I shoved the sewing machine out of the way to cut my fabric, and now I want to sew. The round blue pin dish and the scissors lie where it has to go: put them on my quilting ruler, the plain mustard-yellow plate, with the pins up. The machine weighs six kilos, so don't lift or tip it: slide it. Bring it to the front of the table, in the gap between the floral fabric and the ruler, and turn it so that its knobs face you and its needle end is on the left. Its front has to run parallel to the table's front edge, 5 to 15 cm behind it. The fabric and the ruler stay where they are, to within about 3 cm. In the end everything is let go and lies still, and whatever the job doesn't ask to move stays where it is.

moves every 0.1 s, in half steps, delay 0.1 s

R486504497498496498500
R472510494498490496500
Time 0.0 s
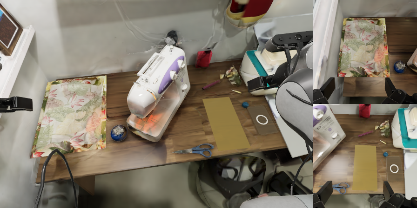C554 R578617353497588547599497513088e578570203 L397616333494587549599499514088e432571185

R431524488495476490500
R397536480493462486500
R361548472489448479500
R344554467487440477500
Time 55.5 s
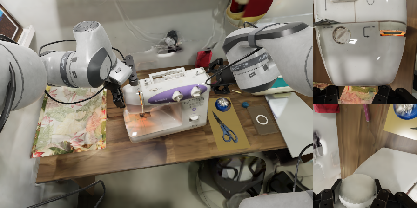C554 R549659399455577544520557421060e571544274 L460664374511599503521501402047e427546267

R499500510 L522494497500498500460
R499500510 L522492499500498500460
R499500510 L518492499500498500470
R499500510 L516492501500496500479
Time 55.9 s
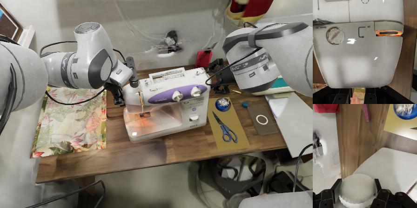C554 R549659399455577544520557421060e571544274 L461665374511599503521500402011e427546267

R499500510 L516492501500496500489
R499500510 L514492503
R499500510 L514492503
R499500510 L514492503
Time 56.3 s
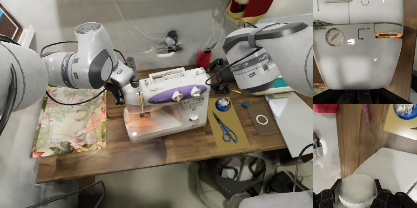C554 R549659399455577544520557421060e571544274 L461665374511599502523500403000e427546267

R499500510 L514492503
R499500510 L514492503
R499500510 L512494505
R499500510 L512494505
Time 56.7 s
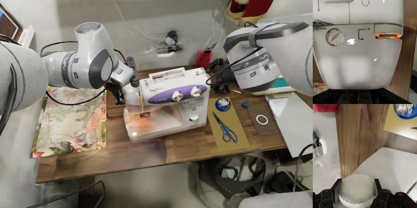C554 R549659399454577544520557420060e571544274 L461665373511599502523500403000e427546267

R499500510 L512494505
R499500510 L512494505
R499500510 L512494505502502498540
R499500510 L512494505502502498540
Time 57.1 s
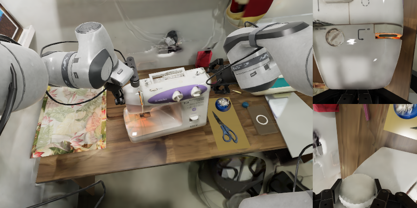C554 R549659399454577544520557420060e571544274 L461665373511599502523499403003e427546267

R499500510 L512494507502502498540
R499500510 L511494515504500498540
R499500510 L509496521506500496540
R499500510 L509496523508500496540
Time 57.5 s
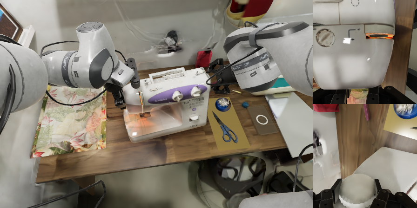C554 R549659399454577544520557420060e571544274 L462664371510599499522497403039e427546267

R499500510 L509496527508500496540
R499500510 L510494529510500497540
R499500510 L510494531510500497531
R499500510 L500500500500500500522
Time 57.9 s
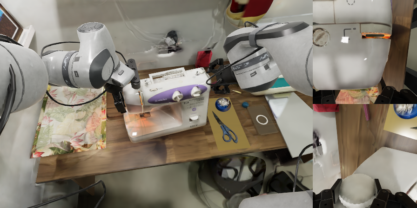C554 R549659399454577544520557420060e571544274 L462665369510600498523495403075e427546267

R499500510 L500500500500500500513
R499500510 L500498504
R499500510 L498498508
R499500510 L498498508
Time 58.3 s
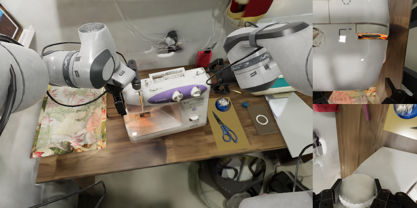C554 R549659399454577543520557420060e571544274 L462665369509600497523495403088e427546267

R499500510 L488498507
R499500510 L477498509
R499500510 L475498521508498498500
R499500510 L470498530512494499500
R499500510 L470500534514494499500
R499500510 L470502532514494499500
R499500510 L473504523510496499500
R499500510 L473508515506496498500
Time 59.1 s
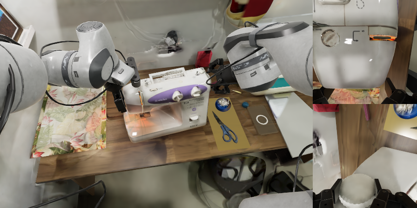C554 R549659399454577543520557420060e571544274 L462663373510599502525499403088e427546266

R499500510 L472510504
R499500510 L470512502
R499500510 L470512502
R499500510 L470512502
R499500510 L470512500
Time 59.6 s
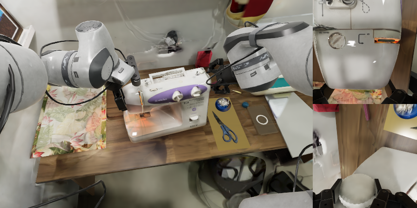C554 R549659399454577543520557420060e571544274 L462663373511599503526500403088e427546266

R499500510 L474512499
R499500510 L482510497
R499500510 L492506498
R499500510
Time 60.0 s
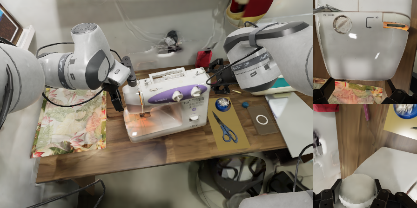C554 R549659399454577543520557420060e571544274 L458665373511599503528500404088e427546267

R499500510
R499500510
R499500510
R499500510
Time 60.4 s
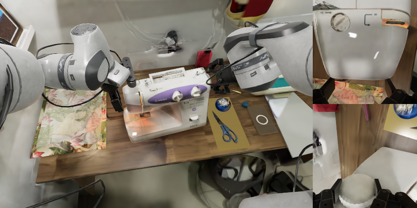C554 R549659399454577543520557420060e571544274 L458665373511599503527500404088e427546266

R499500510
R499500510
R499500510 L506498496
R499500510 L512498495500500502500
R499500510 L520498495
R499500510 L526500495
R499500510 L528500498
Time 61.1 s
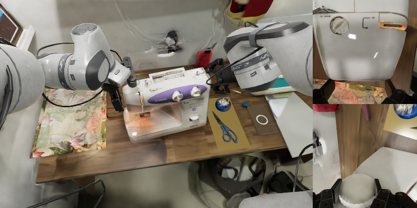C554 R549659399454577543520557420060e571544274 L460665373511599504525501403088e427546266

R499500510 L526500501
R499500510 L522500505
R499500510 L518500507
R499500510 L514500507498494502500
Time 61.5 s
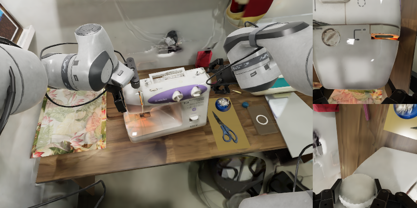C554 R549659399454577543520557420060e571544274 L462665372511599503524501403088e427546266

R499500510 L512500509498494502500
R499500510 L512500509
R499500510 L512500509
R499500510 L512500509
